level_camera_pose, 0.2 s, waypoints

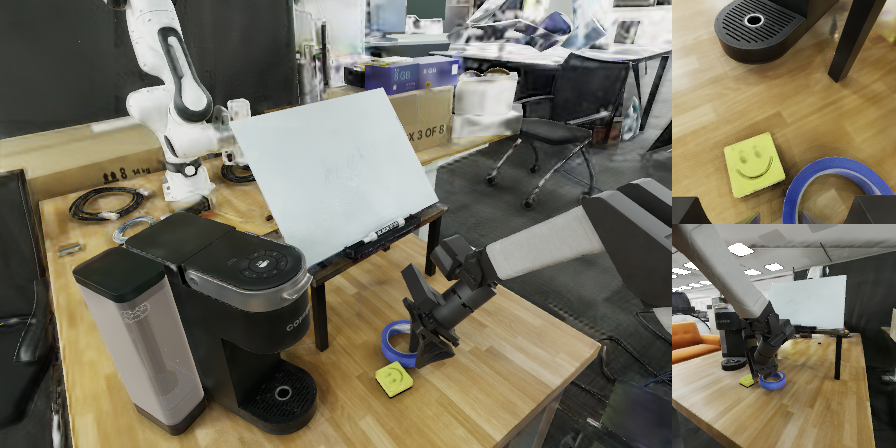R 134 601 520, -71 70 -10, -13 1 99, 36. Camera 634, -2 51 86, 100 4 0
R533650380429570490487501599036

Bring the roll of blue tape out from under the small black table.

R532653381430571491488500599036
